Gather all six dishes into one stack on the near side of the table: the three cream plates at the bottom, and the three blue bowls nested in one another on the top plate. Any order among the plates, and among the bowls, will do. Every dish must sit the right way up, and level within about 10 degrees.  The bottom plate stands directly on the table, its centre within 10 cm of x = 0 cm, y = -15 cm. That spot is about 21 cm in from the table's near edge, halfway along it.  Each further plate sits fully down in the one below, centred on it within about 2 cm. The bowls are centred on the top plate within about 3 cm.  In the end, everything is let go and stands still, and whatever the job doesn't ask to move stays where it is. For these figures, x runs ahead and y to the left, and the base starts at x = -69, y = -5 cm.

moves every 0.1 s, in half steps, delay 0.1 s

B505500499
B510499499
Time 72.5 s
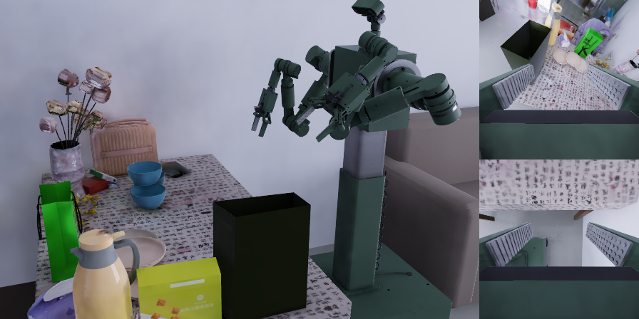C519 R520673822471595491467499594086e563660844 L548605611427564476444465575085e583613655 E500545

B515499500
B518498500
B518498500
B518498500
B518498500
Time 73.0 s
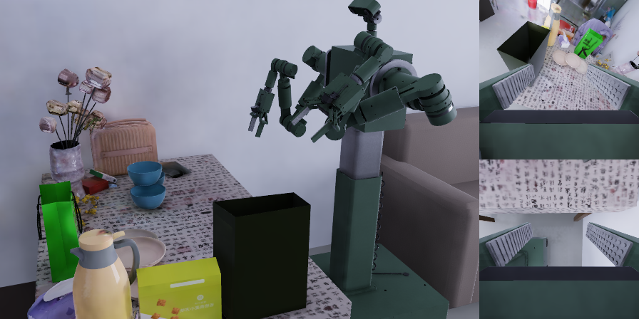C519 R515673821471595491467499594086e558660842 L542605609427564476444465575085e578613654 E500545

B518498500
B518497500
B519497500
B519497500
B519498500
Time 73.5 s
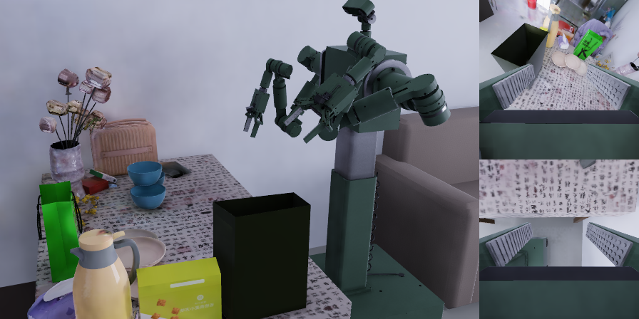C519 R509673819471595491467499594086e553660841 L537605608427564476444465575085e573613653 E500545

B518498500
B518498500
B518497500
B518497500
B519497500
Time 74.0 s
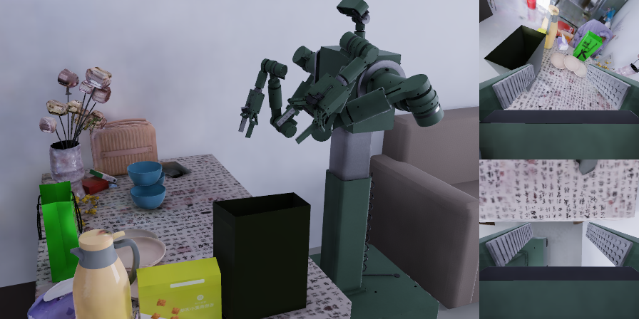C519 R504673818471595491467499594086e547660840 L531605606427564476444465575085e567613651 E500545

B519498500
B519498500
B518498500
B518497500
B518497500
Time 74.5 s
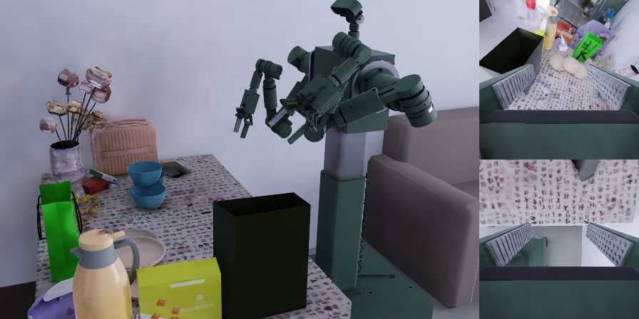C519 R498673817471595491467499594086e541660838 L525605605427564476444465575085e561613650 E500545

B518497500
B519498500
B519498500
B519498500
B518497500
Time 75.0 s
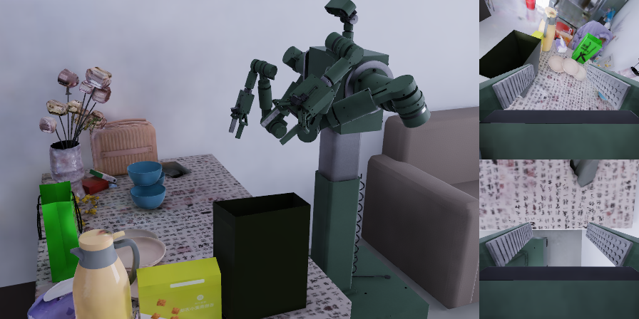C519 R492673815471595491467499594086e535660837 L519605604427564476444465575085e555613649 E500545

B518497500
B518497500
B518498500
B518498500
B518498500
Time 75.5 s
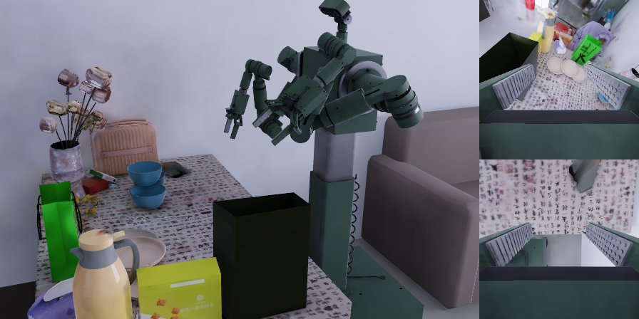C519 R486673814471595491467499594086e530660836 L513605602427564476444465575085e549613648 E500545

B519497500
B519497500
B519497500
B519498500
B518498500
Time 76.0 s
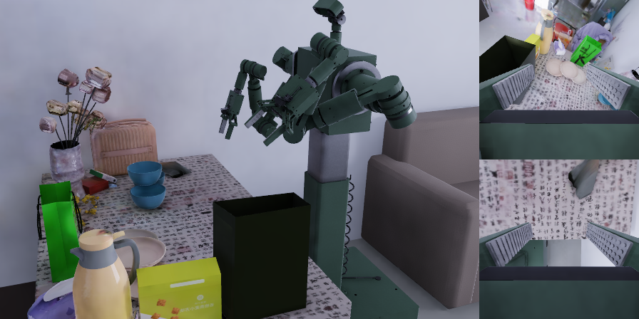C519 R480673813471595491467499594086e524660834 L507605601427564476444465575085e543613646 E500545

B518498500
B518497500
B518497500
B518497500
B518498500
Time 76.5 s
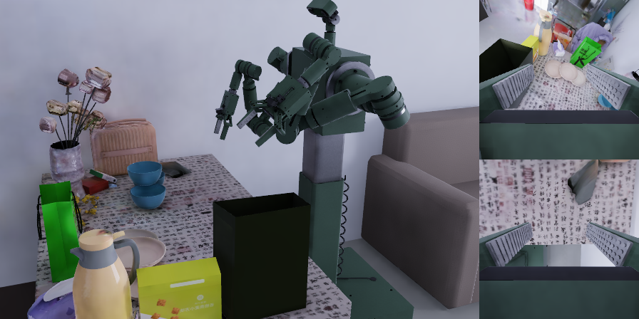C519 R474673811471595491467499594086e518660833 L502605600427564476444465575085e538613645 E500545

B519498500
B519498500
B519497500
B519497500
B518497500
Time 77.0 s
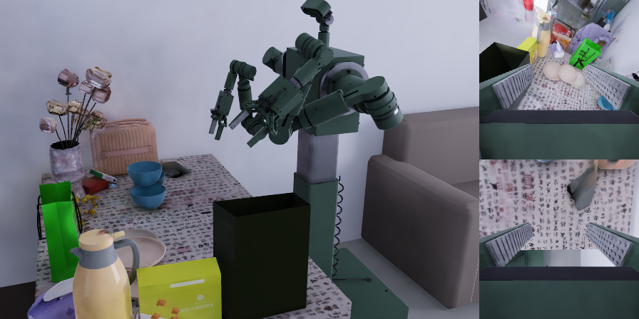C519 R468673810471595491467499594086e512660831 L496605598427564476444465575085e532613643 E500545

B518498500
B518498500
B513498500
B509498500
hold
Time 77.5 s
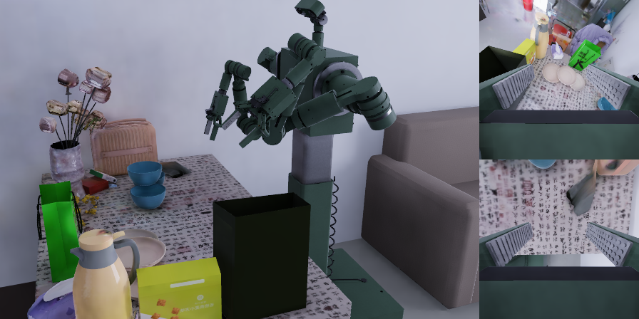C519 R463673809471595491467499594086e507660830 L491605597427564476444465575085e527613642 E500545

hold
hold
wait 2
L495498496494502498500e501504498
L478498483479508493500e505516491
L457500471463518486500e510530482
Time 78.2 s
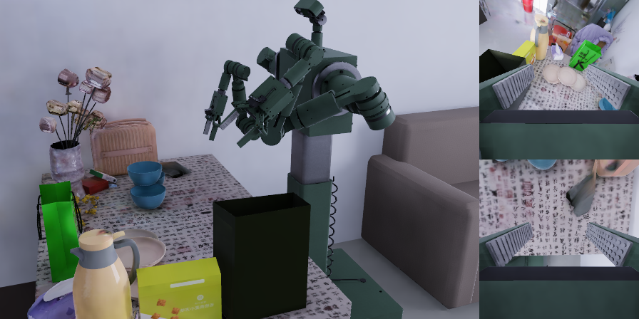C519 R463673809471595491467499594086e507660830 L488604595428564473446473580085e527616641 E500545

L436506469449528477500e514542475
L414518474438538472500e521554469
L392542490431546465500e530564466
L379574509431556461500e537570464
L378616532434564456500e544570462
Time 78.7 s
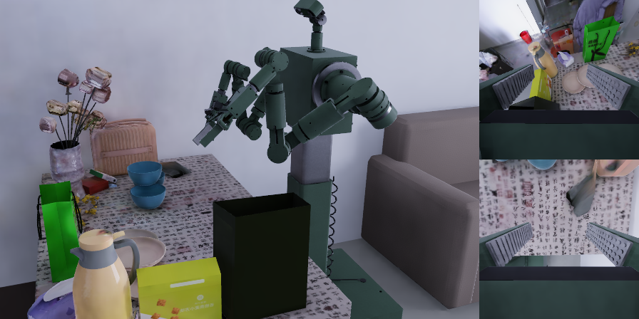C519 R463673809471595491467499594086e506660830 L460613592432563463487539591085e534630633 E500545

L387658552441566454500e550570463
L408694565450568454500e555566465
L439720573460568456500e557560468
L472730573470562457500e555552472
L503718564477554461500e550542476
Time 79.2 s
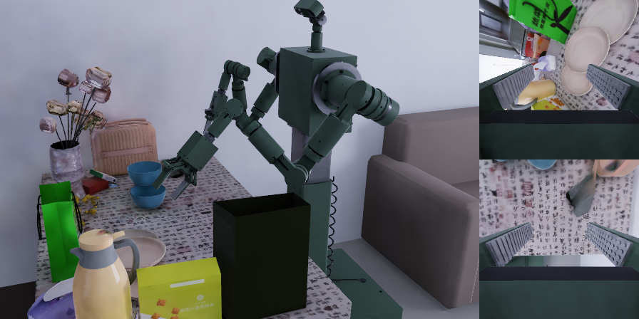C519 R463673809471595491467499594086e507660830 L438666611440576475560564549085e547647624 E500545

L521686553485544470500e544534481
L528640538492532479500e534524486
L521582519496518486500e520514492
L509528505497504495500e505504497
hold
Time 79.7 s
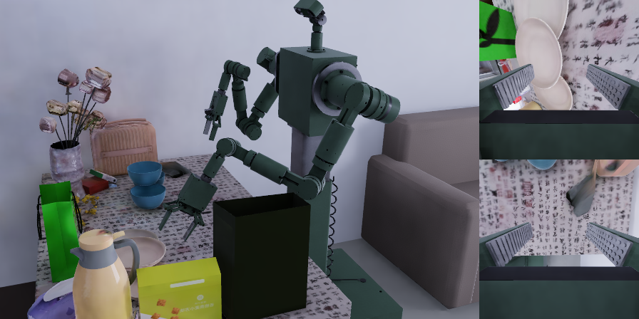C519 R463673809471595491467499594086e507660830 L442697620448584483580554526085e555653620 E500545

hold
hold
hold
L494510500500500500460
L488522498500500500460
L486522498500500500460
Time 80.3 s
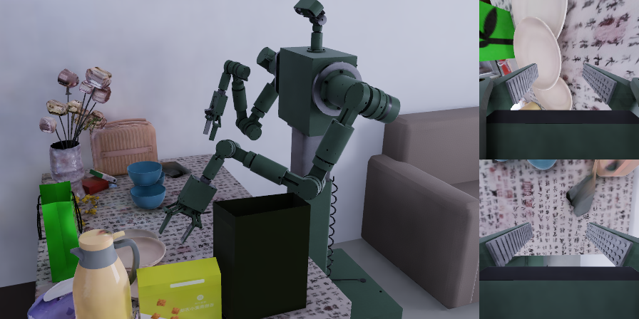C519 R463673809471595491467499594086e507660830 L441700619448584483580554526055e555653620 E500545

L488522498500500500470
L490516499500500500489
L490516499
L487520496
L492512498
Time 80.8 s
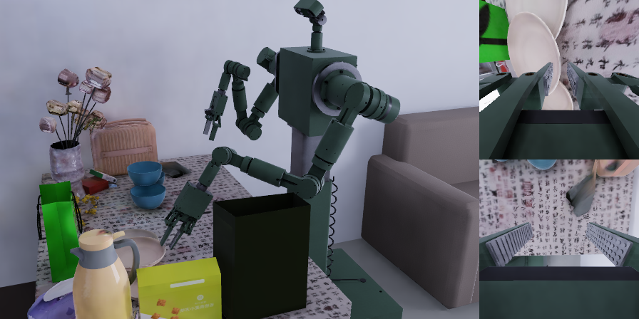C519 R463673809471595491467499594086e506660830 L437706619448584483580554526025e554652620 E500545

L494510498500500500490
L490514497500500500490
L492510498500500500487
L494506498500500500495
L498502499500500500487
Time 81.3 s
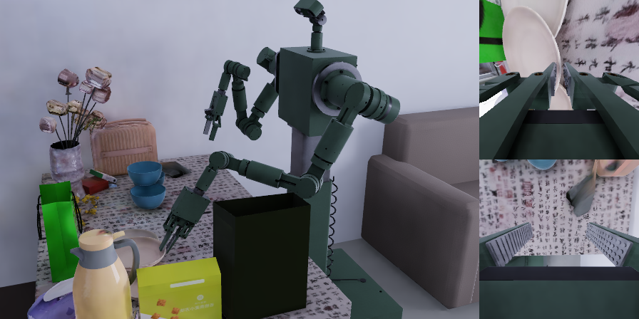C519 R463673809471595491467499594086e506660830 L436708618448584483580554526008e554652620 E500545

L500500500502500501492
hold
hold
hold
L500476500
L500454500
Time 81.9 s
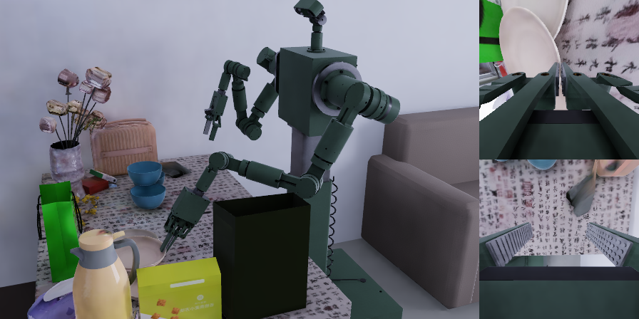C519 R463673809471595491467499594086e506660830 L436706618449584484580554526003e553651620 E500545

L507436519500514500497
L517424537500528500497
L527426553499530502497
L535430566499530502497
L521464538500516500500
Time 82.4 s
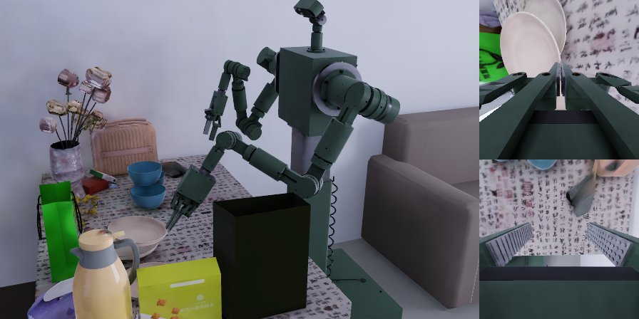C519 R463673809471595491467499594086e506660830 L442687630446584495584554507000e553651617 E500545

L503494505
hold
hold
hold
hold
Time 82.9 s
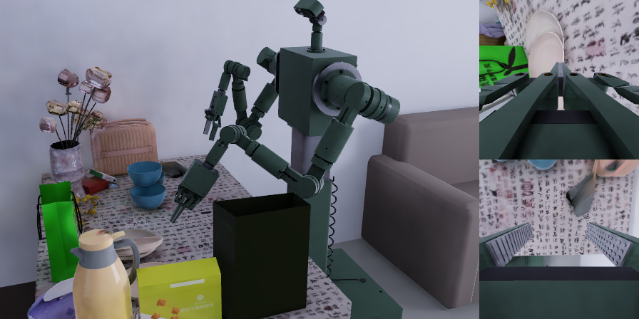C519 R463673809471595491467499594086e506660830 L443687631446584496584554506000e553650617 E500545

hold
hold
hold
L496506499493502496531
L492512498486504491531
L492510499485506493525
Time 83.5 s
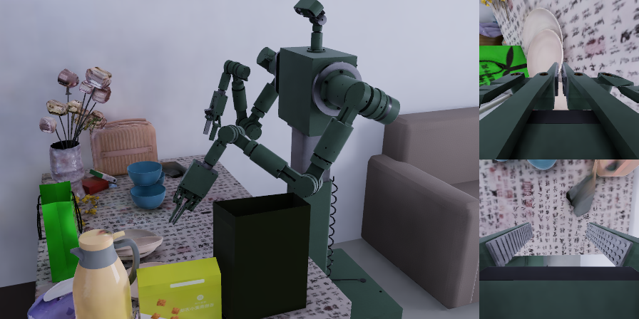C519 R463673809471595491467499594086e506660830 L442688630449586492586551502023e551649618 E500545

L492508499489504494507
L494508500489504494500
L494506500489504494500
L494506500491504495500
L494506500491504495500
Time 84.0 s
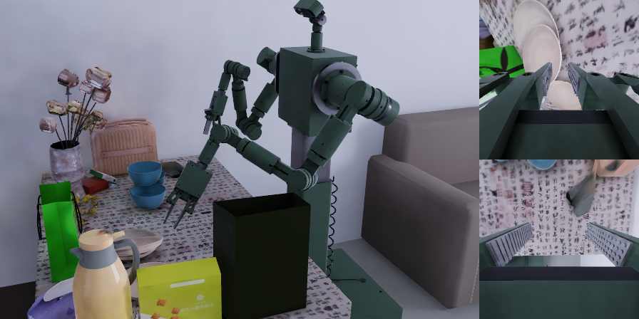C519 R463673809471595491467499594086e506660830 L440691630453587485588546493028e546645619 E500545

L496506499493502496500
L496504499495502496500
L496502501495502496500
L496502501494502498500
L498504499494502498500
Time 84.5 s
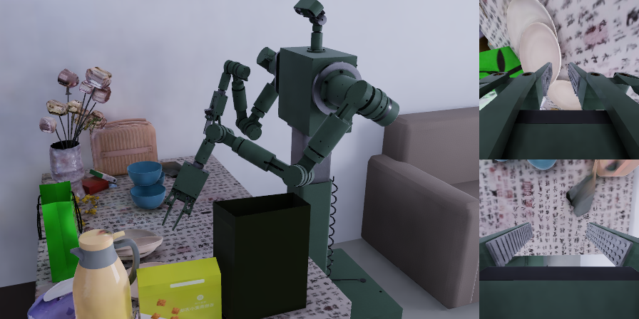C519 R463673809471595491467499594086e506660830 L439692630456588481590543489028e543642621 E500545

L498504499495502496500
L496502501
L497502501496502499500
L498502499494502498500
L496502499494502498500
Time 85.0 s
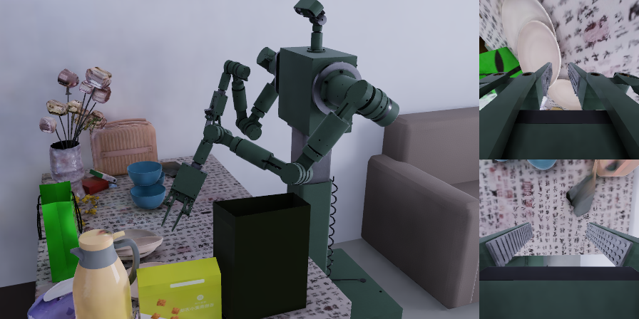C519 R463673809471595491467499594086e506660830 L439693629458588478590540486028e541641622 E500545

L497504501
L497504501497502497500
L498504499495502496500
L496500499494502498500
L497502501
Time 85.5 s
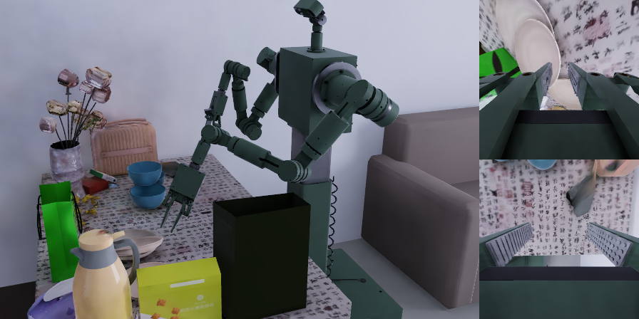C519 R463673809471595491467499594086e506660830 L438694629459588475591537482028e540639623 E500545

hold
hold
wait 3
L495510496499500497496
L490520493
L487522494
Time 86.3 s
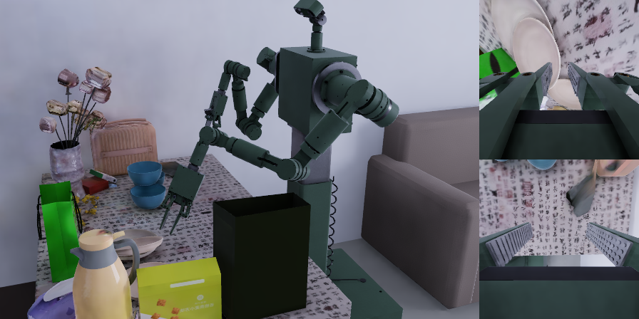C519 R463673809471595491467499594086e506660830 L437697629460588474591536482026e539638624 E500545

L491522495
L492520493
L490520493
L493512496
L495510496500500500490
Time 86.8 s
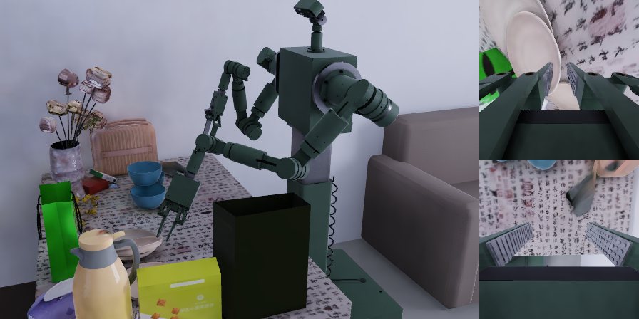C519 R463673809471595491467499594086e506660830 L434702627460588474591536482025e538638624 E500545

L494514494500500500490
L497508497500500500493
L498504499500500500494
L496506499500500500494
L498502499500500500487
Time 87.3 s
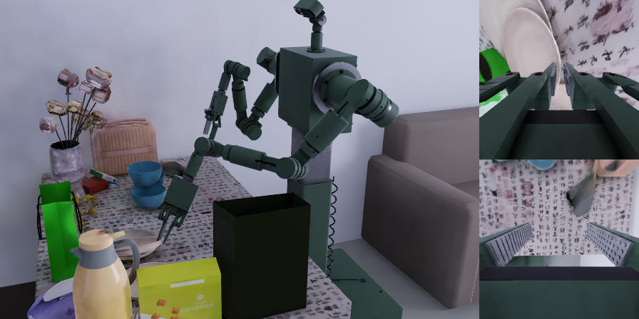C519 R463673809471595491467499594086e506660830 L433705626460588474591536482007e538637624 E500545

L500498500500500500493
hold
hold
hold
L500486500515500507496
L500472500529500516496
